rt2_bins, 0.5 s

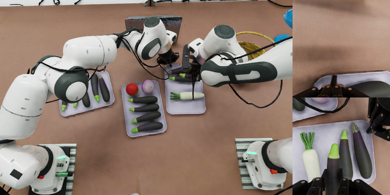R 394 -194 128, 1 11 -99, 99 -12 0, 26. L 513 -107 28, -6 -33 -94, 9 -94 33, 0. Camera -28 45 1025, 32 0 -95, -2 -100 0

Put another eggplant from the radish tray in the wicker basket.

0 128 128 128 128 128 128 255 128 128 128 128 128 128 255
